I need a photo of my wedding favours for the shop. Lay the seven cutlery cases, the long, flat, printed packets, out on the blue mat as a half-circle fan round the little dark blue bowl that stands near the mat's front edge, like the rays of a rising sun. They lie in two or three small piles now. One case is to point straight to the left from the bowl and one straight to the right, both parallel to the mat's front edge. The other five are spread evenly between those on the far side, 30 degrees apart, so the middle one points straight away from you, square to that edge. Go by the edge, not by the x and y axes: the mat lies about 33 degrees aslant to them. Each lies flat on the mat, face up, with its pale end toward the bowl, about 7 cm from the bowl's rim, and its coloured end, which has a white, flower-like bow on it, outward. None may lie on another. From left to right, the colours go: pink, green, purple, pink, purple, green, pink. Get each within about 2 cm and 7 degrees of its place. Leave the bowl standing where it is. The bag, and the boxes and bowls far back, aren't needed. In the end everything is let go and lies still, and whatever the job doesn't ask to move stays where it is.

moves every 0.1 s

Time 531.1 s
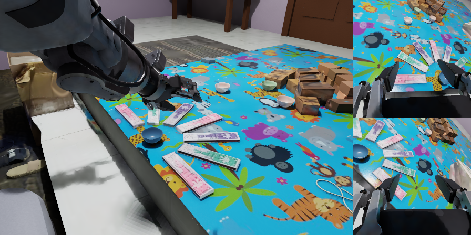C529 R509566384554561558584453472072e462468263 L439565490575562525551471419072e310470496

done
